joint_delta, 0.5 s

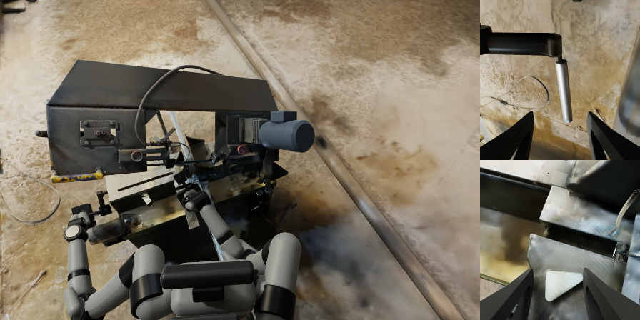R joints 7 -13 -39 -100 -13 67 0, 463 158 584, 52 39 -76, 59 -81 -1, 43. L joints 22 55 29 -97 -37 0 -54, 385 585 547, 42 23 -88, -83 -29 -47, 47. Camera -110 -49 1725, 54 -3 -84, -4 -100 1

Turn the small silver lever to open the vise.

R499501486426502575508501 L500501499502500499497501
